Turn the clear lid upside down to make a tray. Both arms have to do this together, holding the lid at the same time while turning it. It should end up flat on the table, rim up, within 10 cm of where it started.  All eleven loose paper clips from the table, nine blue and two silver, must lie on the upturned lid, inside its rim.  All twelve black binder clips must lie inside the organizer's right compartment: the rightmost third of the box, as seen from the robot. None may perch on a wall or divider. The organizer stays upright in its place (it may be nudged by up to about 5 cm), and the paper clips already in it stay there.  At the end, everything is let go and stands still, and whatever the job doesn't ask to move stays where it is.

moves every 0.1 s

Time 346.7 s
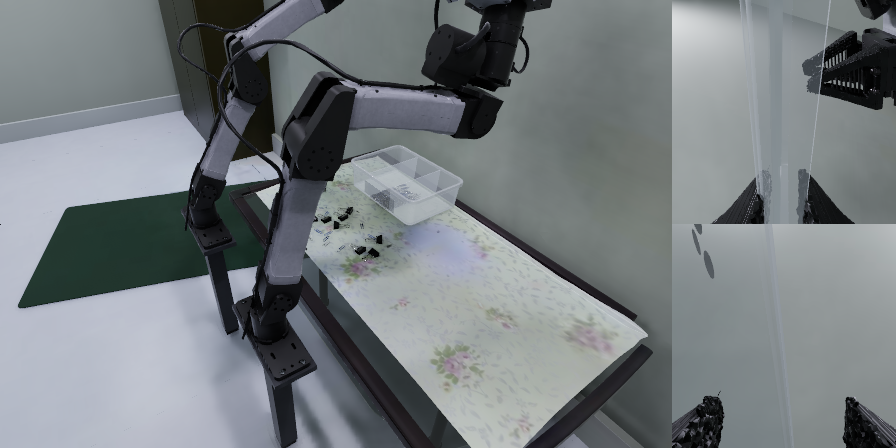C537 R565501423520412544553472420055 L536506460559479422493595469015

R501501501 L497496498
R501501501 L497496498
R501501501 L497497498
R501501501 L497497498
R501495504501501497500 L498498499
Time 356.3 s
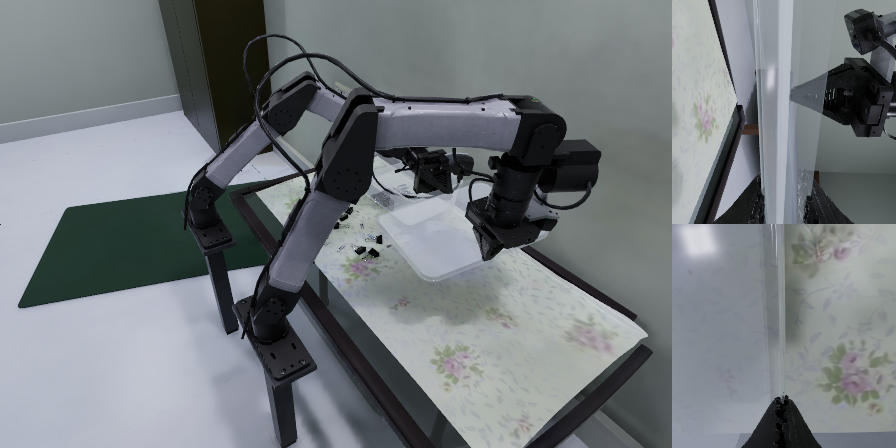C537 R565618382501599511538510408002 L559615430528509404496401490015

R501512498502500504499 L494500490497505504490
R502512498502500504499 L494500490497505504490
R502512498502500504499 L494500490497505504490
R502511499502500504499 L495499491497505503490
R502508500502500502499 L495496493498504501490
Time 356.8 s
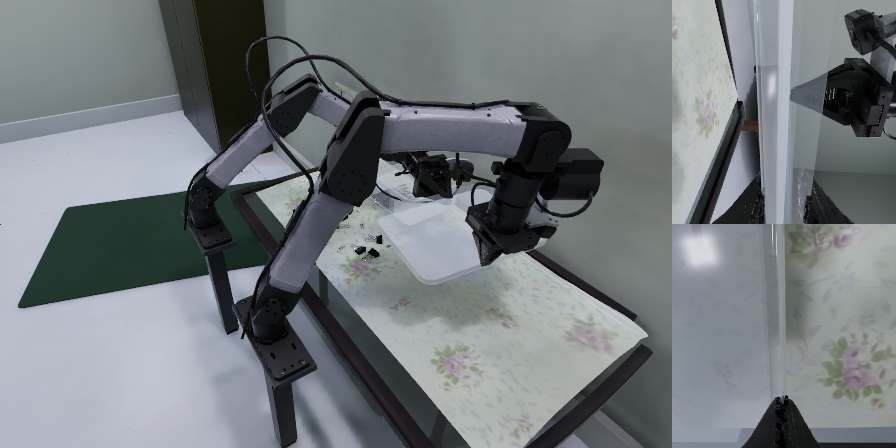C537 R564620381497599511537511408002 L559617429527509404500400491015

R503504502 L495492494498504499490
R503501504 L495489496498504498490
R504501504 L495489496499504498490
R504501504 L495489497499504498490
R504501504 L496489497499504498490
R504501504 L496489497499504498490
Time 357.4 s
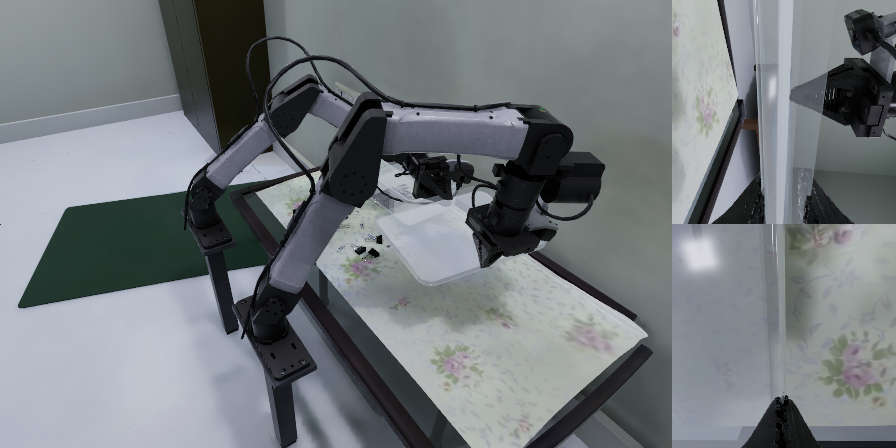C537 R564621381496599511536512408002 L559617428526509404502400491015

R504501504 L496490497498503498490
R504501503 L496491497498503498490
R504501503 L496491497498503498490
R503502502 L496492497499503498490
